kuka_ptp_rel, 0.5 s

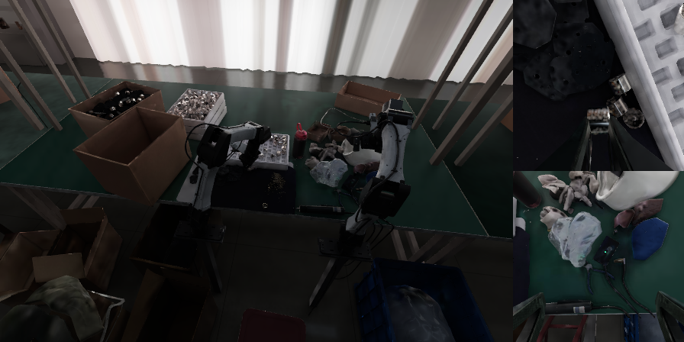R joints -13 76 98 -84 -6 -11, 275 -348 305, 48 0 -88, 0 -100 0, 98. L joints -30 116 93 -68 -16 -96, 355 157 75, 13 25 -96, 91 -41 1, 18. Camera -490 0 918, 69 9 -72, 13 -99 0

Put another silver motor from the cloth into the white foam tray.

L: PTP_REL {A1 8.40, A2 11.84, A3 17.48, A4 7.69, A5 11.54, A6 34.00}
L: GRIP(0.0)
